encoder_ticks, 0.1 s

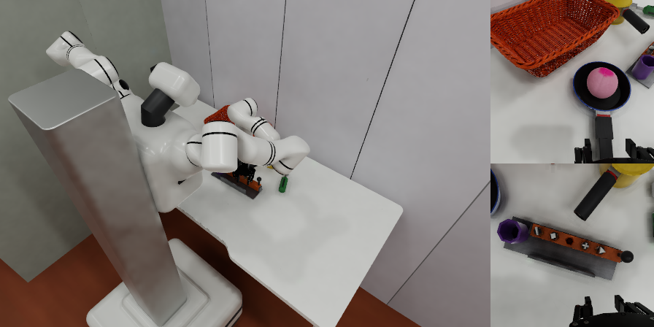R joints 51 100 -126 -105 -124 -105 235, 237 -113 108, 0 0 -100, 36 -93 0, 36. L joints -13 -48 -18 -108 31 -1 89, 244 270 88, 36 -41 -84, -70 -71 4, 50. Camera -392 -618 1027, 55 43 -72, 62 -79 0
2627,3181,619,849,632,855,4716,36,1896,1501,1848,822,2399,2042,3063,50

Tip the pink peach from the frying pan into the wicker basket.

2627,3181,619,849,632,855,4716,37,1935,1469,1823,837,2424,2044,3092,50
